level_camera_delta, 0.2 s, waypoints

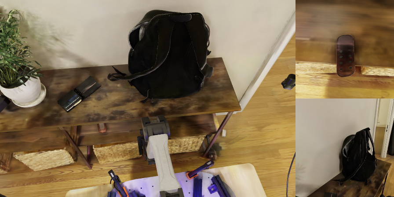R 18 1239 474, -11 75 65, 99 0 17, 72. Camera 999, 1 84 54, 100 -1 0

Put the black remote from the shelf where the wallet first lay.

R497516522499500500501
